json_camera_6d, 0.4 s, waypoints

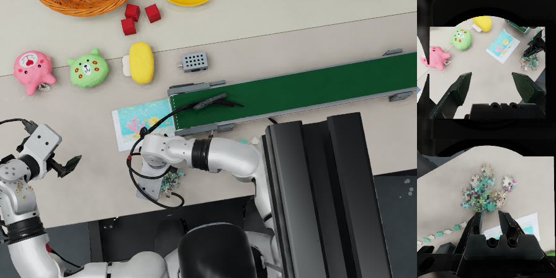R -113 61 1216, -4 20 98, -97 -24 2, 29. L -306 15 1097, 41 -36 84, 77 63 -11, 76. Camera 1240, 0 -16 -99
{"right": {"position": [-0.113, 0.061, 1.216], "rotation": [-0.238, 0.949, -0.206, -0.971, -0.241, 0.015], "gripper": 0.029}, "left": {"position": [-0.306, 0.015, 1.097], "rotation": [0.488, -0.691, -0.533, 0.772, 0.627, -0.106], "gripper": 0.076}}

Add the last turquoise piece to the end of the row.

{"right": {"position": [-0.118, 0.063, 1.214], "rotation": [-0.226, 0.952, -0.205, -0.973, -0.230, 0.001], "gripper": 0.029}, "left": {"position": [-0.306, 0.015, 1.097], "rotation": [0.487, -0.693, -0.532, 0.773, 0.625, -0.107], "gripper": 0.076}}
